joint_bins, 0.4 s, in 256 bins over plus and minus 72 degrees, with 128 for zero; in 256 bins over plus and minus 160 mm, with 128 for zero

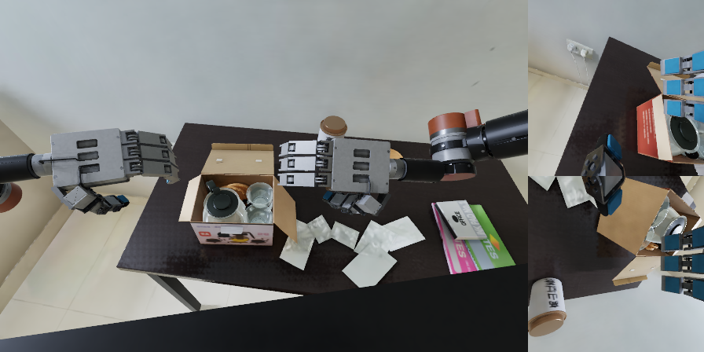R joints 0 75 -51 -75 71 -61 -13, 463 -174 189, 55 13 -82, -51 -73 -45, 81, tips -100 -50 144, -125 -148 145, -97 -164 142, -71 -183 139. L joints -128 -50 -52 91 -125 -54 -82, 506 242 201, 41 8 -91, 57 -80 19, 86, tips -102 52 142, -125 156 144, -96 171 143, -64 180 139. Torso joints 505. Base. Head -8 52. Camera 129 -9 682, 61 -8 -79, -13 -99 0

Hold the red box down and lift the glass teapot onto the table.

123 150 137 137 129 132 134 147 128 128 128 128 128 128 128 128 128 128 128 128 109 131 156 159 179 161 66 168 128 127 128 126 131 128 125 132 128 125 133 128 128 128 128 129 128 128
